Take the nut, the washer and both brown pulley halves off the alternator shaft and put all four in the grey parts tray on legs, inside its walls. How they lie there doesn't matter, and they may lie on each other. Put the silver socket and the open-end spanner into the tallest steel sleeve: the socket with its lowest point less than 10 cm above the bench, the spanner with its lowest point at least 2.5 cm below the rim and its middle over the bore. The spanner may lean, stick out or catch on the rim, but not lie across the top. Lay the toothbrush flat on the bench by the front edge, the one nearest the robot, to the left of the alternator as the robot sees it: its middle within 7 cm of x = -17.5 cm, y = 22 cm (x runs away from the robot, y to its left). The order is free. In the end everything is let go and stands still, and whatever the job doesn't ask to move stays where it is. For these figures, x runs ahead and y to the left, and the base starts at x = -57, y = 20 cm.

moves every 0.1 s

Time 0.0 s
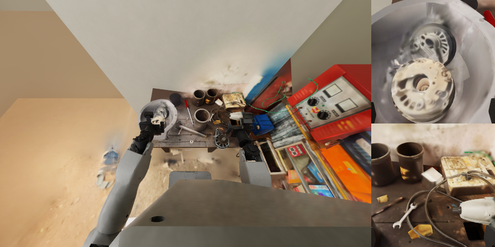C564 R580649324501535594600498499089e572640166 L452650325499560580600502500089e427639179 E500564

R515501501 L514504498498506503500
R529501502 L528508497497512506500
R528501502 L527507498497512505500e466491516
R526501502 L522504500497511505500e462489522
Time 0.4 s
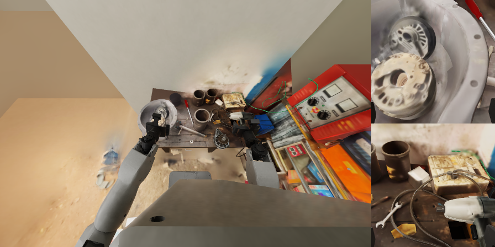C564 R590649324503535593600496498089e577640166 L461652323505563577599507488089e421637181 E500564

R527501503 L524505500497513507500
R524501502 L521505500498511506500
R527501503 L522505500498511505500
R530501503 L527508499496514507500e470489534
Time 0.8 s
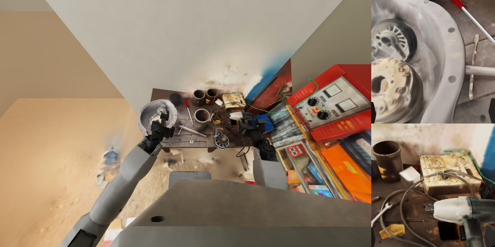C564 R599649325502535593600497499089e581640167 L469654323511566574595514474089e411635189 E500564

R523501503 L524507499496512505500e469487534
R528501502 L519503504498511506500
R530501503 L521504504499513508500
R523502503 L524506500497511505500e482491535
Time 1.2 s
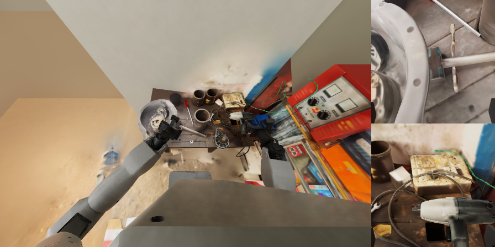C564 R612650326501536593600498500089e588640169 L482658321519572567586520453089e401630203 E500564

R528501503 L524505500497511505500e477485545
R530501503 L524505503498513508500
R523501503 L518502506499511507500e475477556
R528501502 L526505502497514507500e479475564
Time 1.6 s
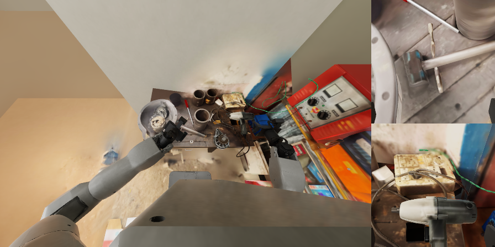C564 R624650326502536593600497499089e594640172 L491661320523575561578523442089e395626218 E500564

R530501503 L532507501496517509500e482469577
R523502503 L527506503497515508500e484468574
R513501501 L535509502496518510500e490464586
L541512500495522512500e496456601
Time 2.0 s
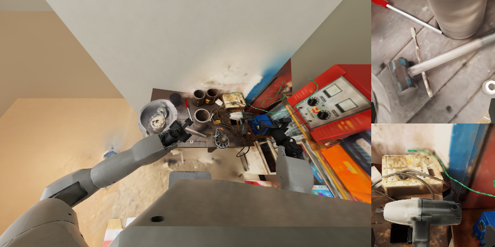C564 R633650327503536593600496499089e598639173 L498662319527578557570525433089e392621231 E500564

R496501501 L536511501496519512500e497456595
R497501500 L542513500495523514500e506451606
R497501500 L548516499494527516500e515443620
R498501500 L542515501495524515500e515442614
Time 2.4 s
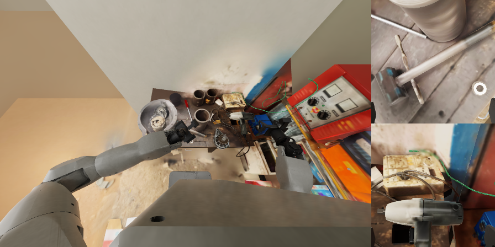C564 R632650327502535593600497499089e598639173 L506664318529581551561526425089e392616245 E500564

L549518500494528517500e527436623
L556520499493532519500e539431632
L549519500494529518500e539432623
L554521499493533520500e552426629
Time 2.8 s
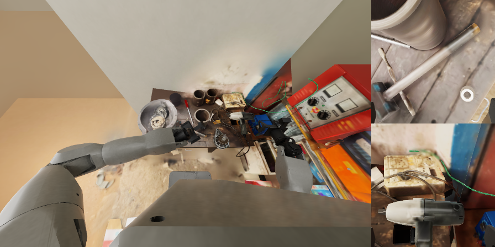C564 R632650327502535594600497499089e598639173 L515666316531584545551525418089e395611259 E500564

L559523499493536522500e565420634
L551521501494533521500e562424622
L555523501494535523500e576418625
L559525501494538525500e587417622
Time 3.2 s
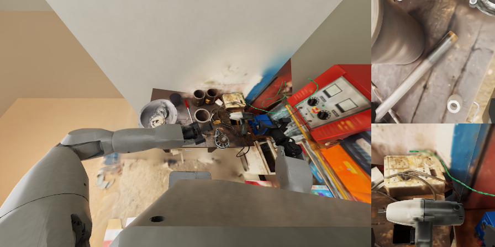C564 R632650327502535594600497499089e598639173 L526669314533587536536524410089e403605274 E500564

L550522503495534523500e580425607
L553523504495536522500e587431593
L542519506496530522500e578435574
Re496471500 L545519507497531520500e583443560
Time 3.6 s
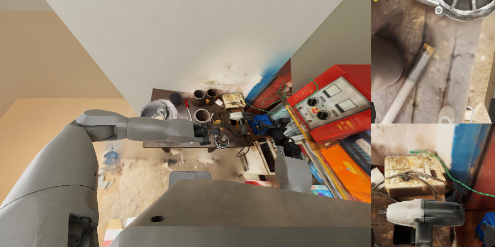C564 R631651327502535594600497499089e597638173 L537675312530592523512521403089e416596290 E500564

Re495463500 L534511509499523518500e570451539
R502495500e496470501 L527507508500516514500e554466525
R501496500e495470501 L530509503499515512500e555478514
L536508496497516511500
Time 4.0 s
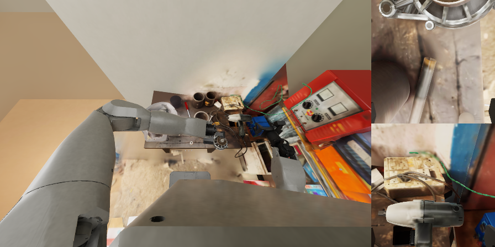C564 R633658325502535594600497498089e597639171 L548688313520597516485519403089e437594298 E500564

R499502500 L528502492497510507500
R500504500 L529503493498510506500
R500505499e499500500 L530507490495513508500e540507502
R499503500e500505499 L524505498498510505500e530511501
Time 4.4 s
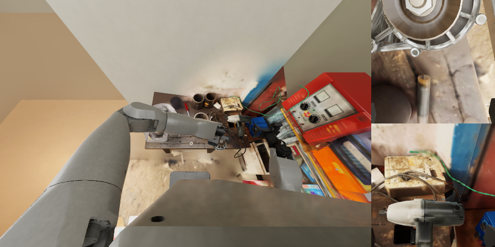C565 R626664321503535593600497498089e589641167 L551696307511599510466513407089e445601295 E500564

R499505500 L529505496498509503500
R501507500 L525512493496510505500
R501503500 L522513497497511506500
L521503498499507502500
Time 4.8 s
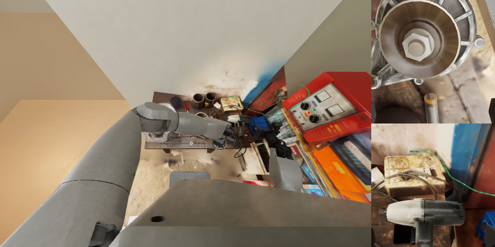C564 R630662322503536593600498498089e593639169 L563697307506600505455507411089e460599297 E500564

L516503497499505502500e517511494
L512506497498505503500e515513492
L512509498498505502500
L510508493497504502500
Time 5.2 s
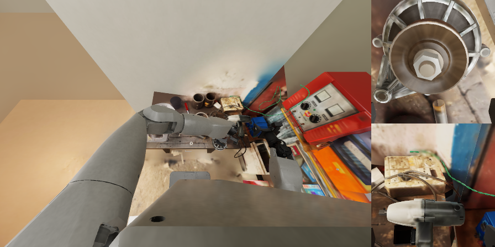C564 R630662322503535593600497498089e593639169 L568697307504600503448504415089e466602295 E500564

L511504495498504502500
L511503496498503502500e510514490
R500502500 L509503500499503502500e508518488
L509507497499503500500
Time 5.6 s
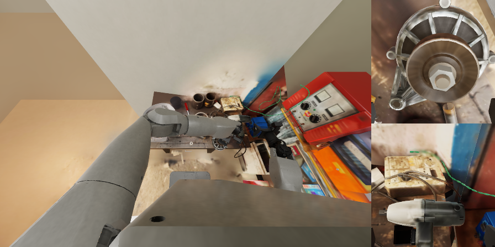C564 R630662322503535593600497498089e593639169 L573697307502600503443503418089e470605293 E500564

R500502500 L502511490497502502500
R500502500 L502505496
R500502500 L504501498e501509495
L502501499e500509495
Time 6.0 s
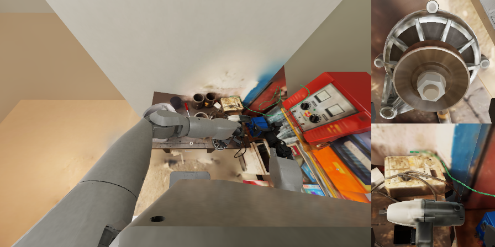C564 R630662322503535593600497498089e593639169 L573698305500600501442501418089e472606291 E500564

R500502500 L501503498
R500502500 L497506495
R500502499 L498504497
R500502500 L499502501
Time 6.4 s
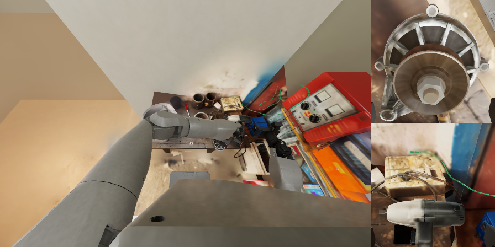C564 R630662322503535594600497498089e593639169 L573699305500600500442501418089e472608290 E500564

L500502501
L500502500
R500502499 L500502500
R500502499 L500502499
R500502500
L500502499
R500502500
R500502500
R500502500
R500502500
R500502500
R500502500
R500502500
R500502500
hold
R500502500
R500502500
R500502500
R500502500 L499506502
R500502500 L498511504
R500502500 L499517503
R500502500 L500520501e503525481
R500502500 L501524499e504530475
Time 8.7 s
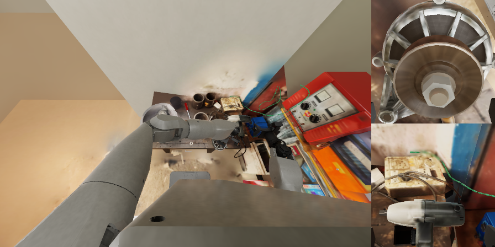C564 R630662322503535594600497498089e593639169 L573703309500600502443502418089e472611287 E500564

R500502500 L502530493
R500502500 L498528489
L500516495e504518483
R500502500 L504507500e504517484
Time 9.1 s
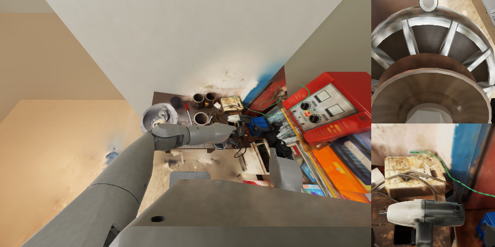C564 R630662322503535594600497498089e593639169 L571711306499600500443499418089e473618280 E500564

R500502500 L504507500
R500502500 L499510494498501501468
R500502500 L500506497499501500468e502507495
L503501500500500500482e501505496
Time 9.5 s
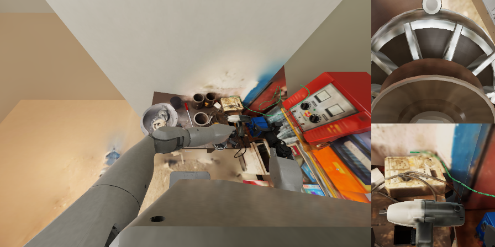C564 R630662322503535594600497498089e593639169 L572713306500600500442500418074e474621278 E500564

R500502500 L502502499500500500485
R500502500 L502502498500500500485
L502501499500500500485
L502481499
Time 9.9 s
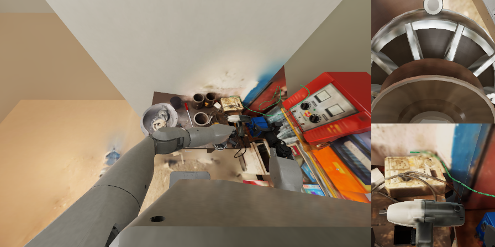C564 R630662322503535594600497498089e593639169 L572712306499600500443500418074e473621277 E500564

R500502500 L502461500
R500502500 L488456505
L475461511e464496509
L463477514e459503501
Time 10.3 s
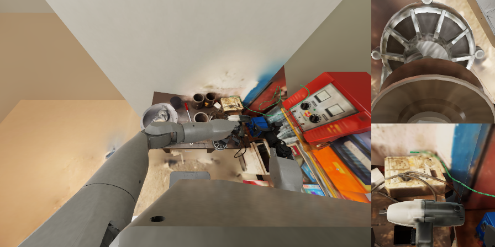C564 R630662322503535594600497498089e593639169 L569695308501600500442500419074e465617282 E500564

R500502500 L457491515501498500490
L461499506
L466494507
L469490510501499500490
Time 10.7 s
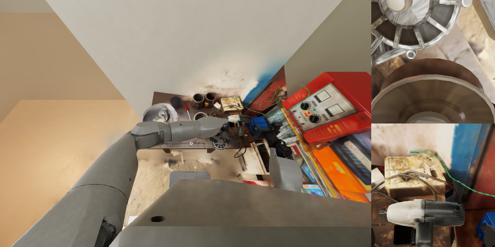C564 R630662322503535594600497498089e593639169 L553694310499600499443499418074e451617282 E500564

L471488512e472501497
L468489516e470501495
L464492514501498499490
R500502500 L466495507
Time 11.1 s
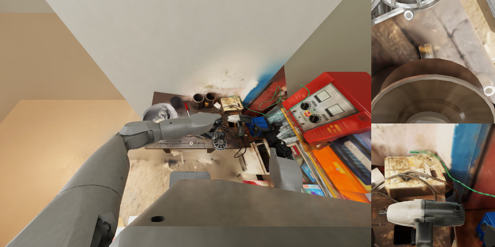C564 R630662322503535594600497498089e593639169 L542689316500600500445500417074e440616282 E500564

L465495508
L464493512
R500502499 L469491512501499500490
L467491514
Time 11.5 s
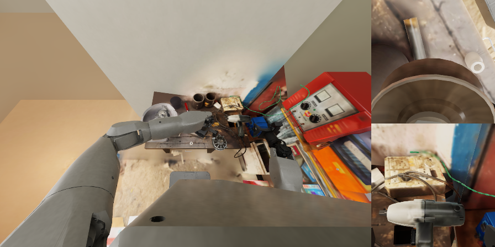C564 R630662322503535594600497498089e593639169 L531687318500600499445500416074e431614280 E500564

R500502500 L464491515501498500490
L467493513e475497492
L465494514e475497492
L465495513
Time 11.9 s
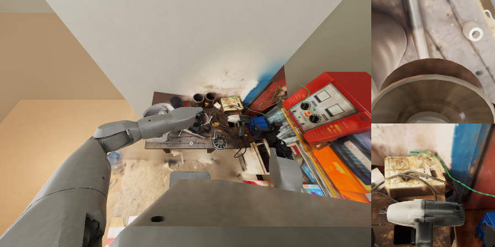C564 R630662322503535594600497498089e593639169 L517683324500600500447500415074e420611278 E500564

L468496509500499501490
L466496512
L464495514501498500490
L467494514
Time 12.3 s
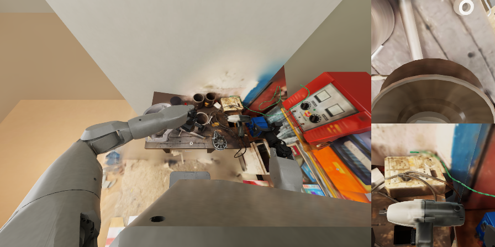C564 R630662322503535594600497498089e593639169 L505682327500600499448499415074e411608276 E500564

R500502500 L465495516
L464496515
L468495514501498500490
L466495515
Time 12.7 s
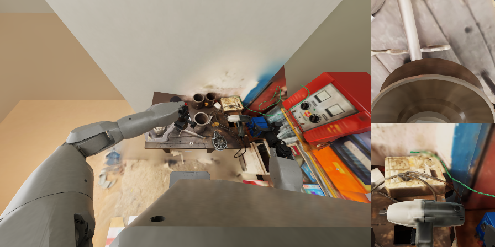C564 R630662322503535594600497498089e593639169 L493681331500600499449499414074e403605273 E500564

L464496516
L467497515
R500502500 L465498516501498501490
L464498517
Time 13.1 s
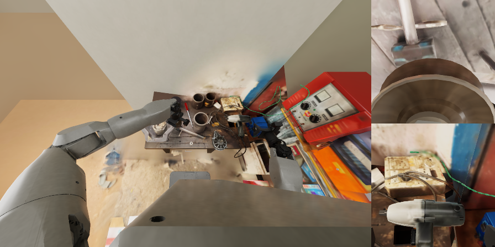C564 R630662322503535594600497498089e593639169 L481680335500600499449499414074e397601270 E500564

L467498516
L464499517501498500490
R500502500 L463500518
L466500516
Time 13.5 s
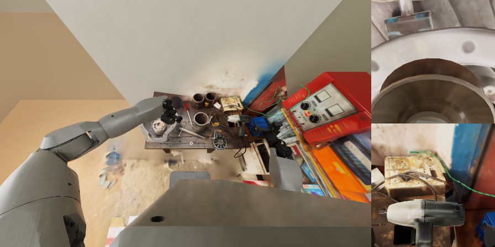C564 R630662322503535594600497498089e593639169 L470680340500600499450500413074e393599268 E500564

L464501516501498501490
L464500517
L467499516501498500490
L466499517
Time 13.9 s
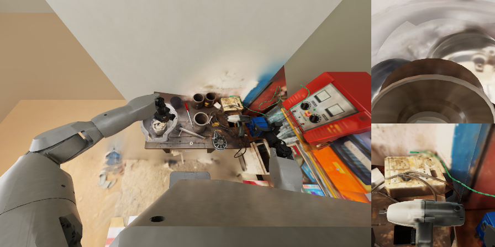C564 R630662322503535594600497498089e593639169 L457681346500600499451499413074e389596266 E500564

L463500518
L466500516501498501490
L465500516
L466499517
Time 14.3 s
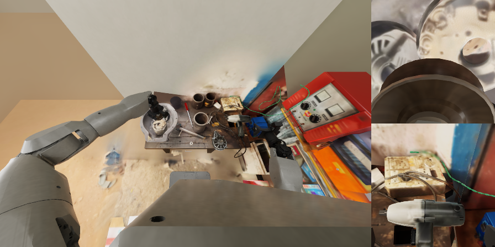C564 R630662322503535594600497498089e593639169 L444682351499600499452499412074e387594265 E500564

L469499516501498500490
R500502500 L480498512e498502497
L483498510e499503497
R500502499 L485501506
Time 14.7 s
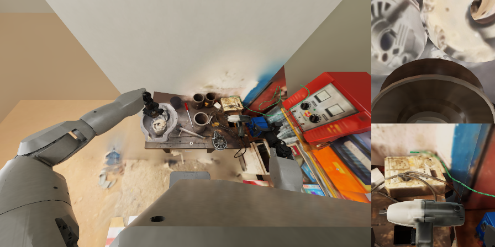C564 R630662322503535594600497498089e593639169 L437681355500600500454500411074e386594264 E500564

L484503505
L485503505
L487501505
L489500506
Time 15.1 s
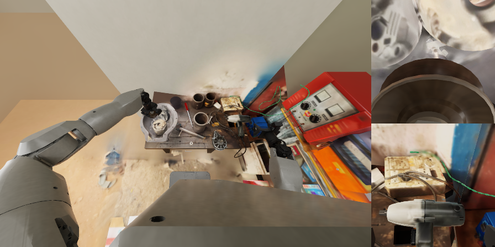C564 R630662322503535594600497498089e593639169 L432682356500600499454499411074e386594264 E500564

L489499506
L490499506
L490498507
L492497506
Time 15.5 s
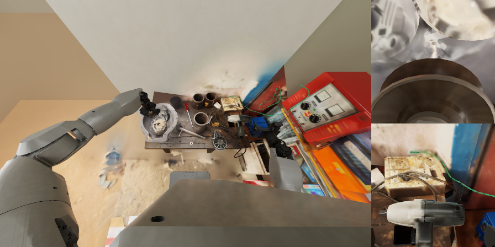C564 R630662322503535594600497498089e593639169 L430683357499600499454499411074e385594264 E500564

L494497505
L496497504
L498498504
L498498504
L498497504
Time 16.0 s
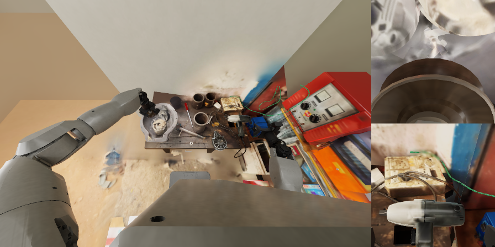C564 R630662322503535594600497498089e593639169 L429682358499600499454499411074e385593264 E500564

L498498503
L498500502
L498501501
L500502500
L500502500
L500502500
L500502499
L500502499
L500502500
L499502500
L500502500
L501502500
L500502500
hold
L500502500
L500502500
hold
L501502500
L501502500
hold
L500505499501499500490
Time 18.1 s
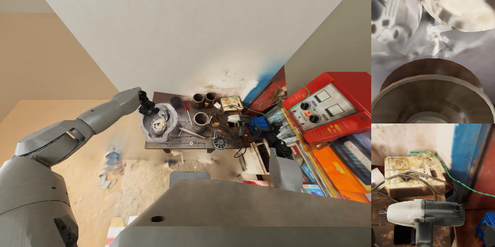C564 R630662322503535594600497498089e593639169 L428682358500600500454500411074e385593264 E500564

R500502500 L499508498503498501490
L500510497503499501490
L499511495503499502490
L499512495503499502490
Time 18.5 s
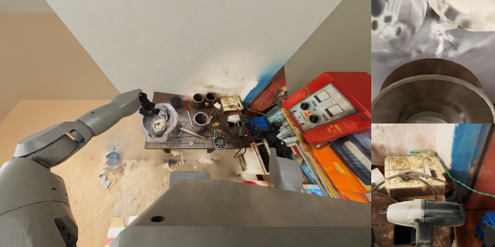C564 R630662322503535594600497498089e593639169 L428684359498600505456504410074e385594263 E500564

L499511495
L499511496502500501490
L499510498503499501490
L499510497503499501490
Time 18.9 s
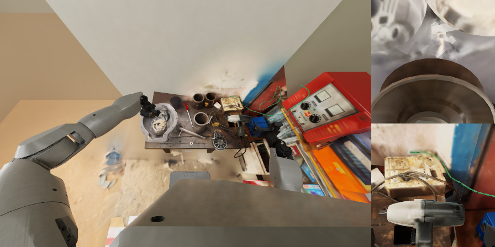C564 R630662322503535594600497498089e593639169 L428687358497600509457507410074e384595261 E500564

L499511495503499501490
L499511495503499502490
L499511495
L500510497
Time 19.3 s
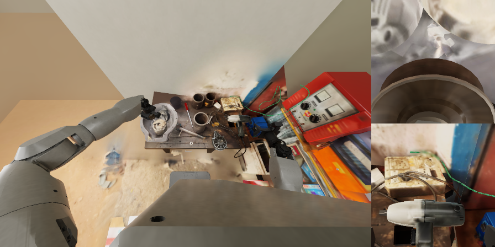C564 R630662322503535594600497498089e593639169 L428690357495599512458509410074e384596260 E500564

L500510499
R500502500 L500511499
L501512498
L502512498
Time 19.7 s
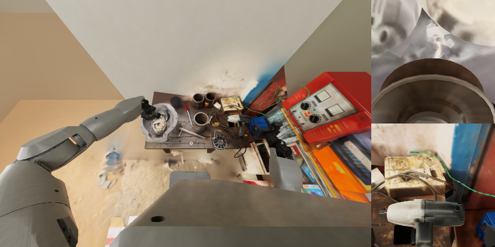C564 R630662322503535594600497498089e593639169 L427692357495599512458509410074e384596260 E500564

L502511498
L502511498
L501511499
L501512499
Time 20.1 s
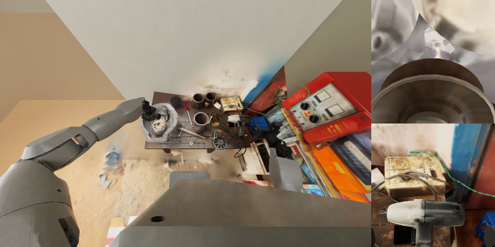C564 R630662322503535594600497498089e593639169 L427695357495599512458509410074e385598260 E500564

R500502500 L501512499
R500502500 L502512498
L502511498
R500502500 L501511498
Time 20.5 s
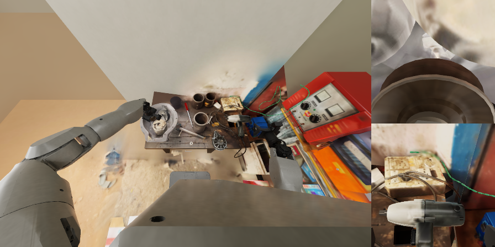C564 R630662322503535594600497498089e593639169 L427697357495599512458509410074e386599261 E500564

R500502500 L501512498
R500502500 L501512498
L502512498
R500502500 L502512499
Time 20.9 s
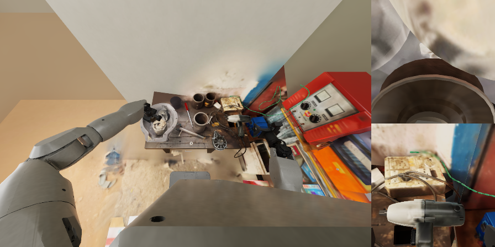C564 R630662322503535594600497498089e593639169 L427700357495599512458509410074e388600261 E500564

R500502500 L502511499
L501511499
R501502500 L500511498
L500512498
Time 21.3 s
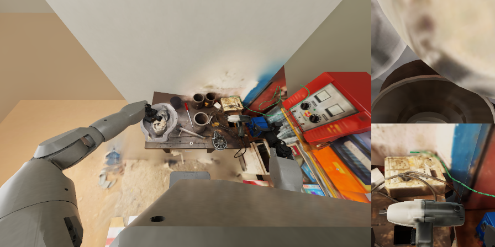C564 R630662322503535594600497498089e593639169 L428703357495599512458509410074e389601261 E500564

L499512498
L499512498
L498511498
L498509498
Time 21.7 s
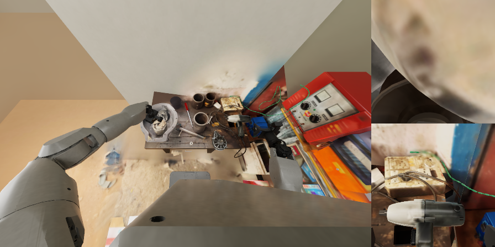C564 R630662322503535594600497498089e593639169 L429706357496599512457509410074e390603262 E500564

L498506498
L498505498
L497505498
L497505498
R500502500 L498505498
R500502500 L498504499
L500500500
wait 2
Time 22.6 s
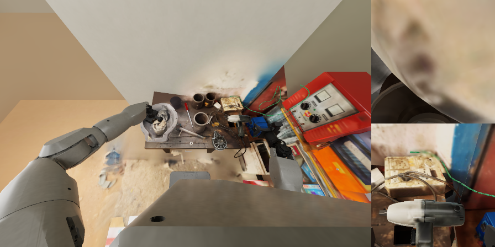C564 R630662322503535594600497498089e593639169 L429706357496599512457509410074e391603262 E500564

hold
L500502499
L500502499500500500514
L500502499500500499510
L500501499500500499508
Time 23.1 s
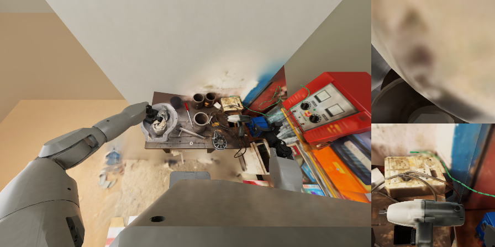C564 R630662322503535594600497498089e593639169 L429706357495599513458509410083e390603262 E500564

hold
L500502500
L500502500
L501494499
L502486498501500500500
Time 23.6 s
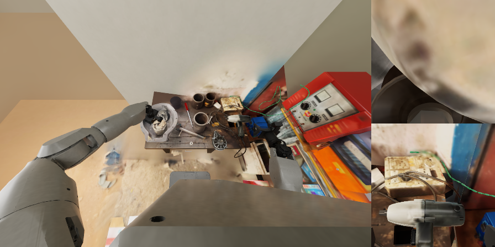C564 R630662322503535594600497498089e593639169 L429705357496599512457509410083e390602261 E500564

L500473499503500500500
R499502500 L499464501504500500500
L499455504505500500500
L498451505505500500500
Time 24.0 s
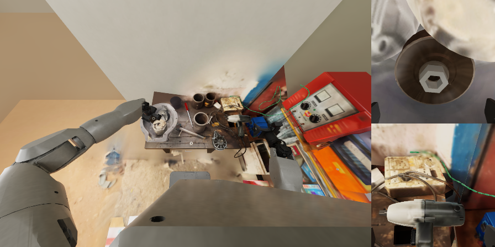C564 R630662322503535594600497498089e593639169 L429693356495599516458513410083e383597258 E500564

L499451504505500500500
L499452503505500500500
L511463493502497499494
L524474484500493497494
